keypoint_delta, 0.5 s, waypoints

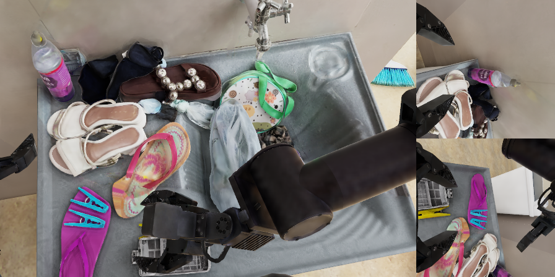R -135 675 68, -75 66 6, 8 -1 100, 94. L -405 634 259, 7 57 82, 100 1 -9, 103. Camera 769, 0 93 36, 100 0 0

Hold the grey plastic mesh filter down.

R638543474498478474467480474
